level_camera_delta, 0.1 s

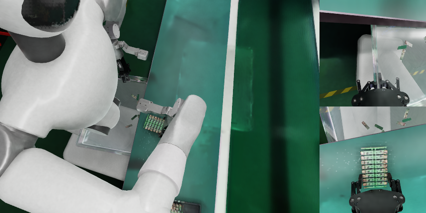R 15 806 215, -28 96 9, 32 0 95, 64. L -162 907 496, 23 91 -36, -17 -32 -93, 3. Camera 842, 0 94 35, 100 0 0

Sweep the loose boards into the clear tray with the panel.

R498505501500500500459 L503501524501500500497
